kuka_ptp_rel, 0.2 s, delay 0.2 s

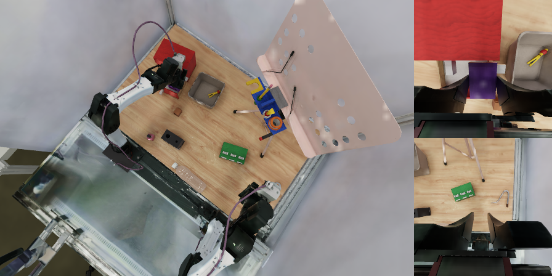R joints -4 53 76 -65 -4 -3, 221 -313 286, 74 1 -67, 1 -100 0, 34. L joints -5 105 78 -24 -9 -12, 457 291 99, 62 11 -77, 19 -98 1, 62. Camera 170 -107 1087, 13 8 -99, 60 -80 1

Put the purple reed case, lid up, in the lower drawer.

R: GRIP(33.6)
L: PTP_REL {A1 1.91, A2 -0.45, A3 -1.46, A4 1.07, A5 1.10, A6 1.41}
L: GRIP(21.0)
